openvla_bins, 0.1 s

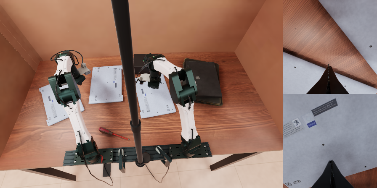R 81 -43 1023, 3 52 85, 22 -84 50, 0. L -405 -68 1052, 1 50 86, 79 53 -32, 0. Camera 906, -2 -55 -84

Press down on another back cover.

128 128 128 128 127 129 0 149 122 132 132 132 138 0
